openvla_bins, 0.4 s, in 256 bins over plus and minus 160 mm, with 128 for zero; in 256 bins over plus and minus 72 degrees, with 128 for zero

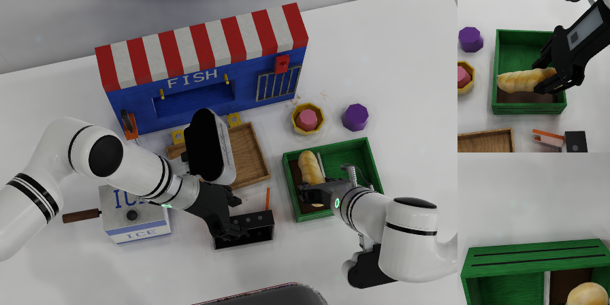R 147 55 997, -17 -11 98, -97 17 -15, 35. L 10 98 935, 52 32 79, 17 87 -46, 43. Camera 1032, 0 -33 -95

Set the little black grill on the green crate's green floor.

127 130 136 128 128 128 98 128 128 128 128 128 128 178
